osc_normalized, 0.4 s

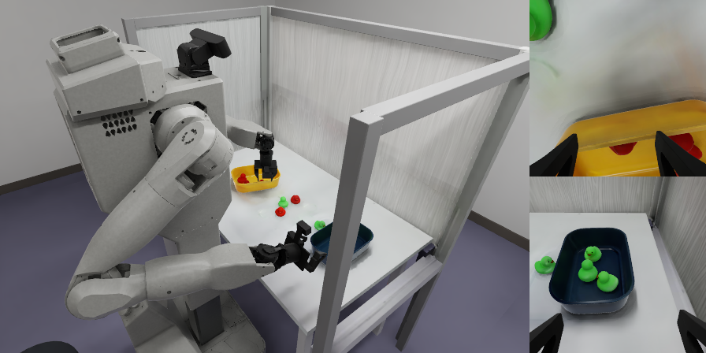R 282 -351 186, 94 -2 -34, -1 -100 2, 89. L 461 164 95, -2 6 -100, -84 54 4, 60. Camera -279 -844 966, 49 67 -56, 81 -59 0

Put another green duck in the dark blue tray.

[0.000, 0.000, 0.000, 0.000, 0.000, 0.000, -0.98, 0.078, -0.561, -0.099, -0.087, -0.006, -0.365, -0.35]
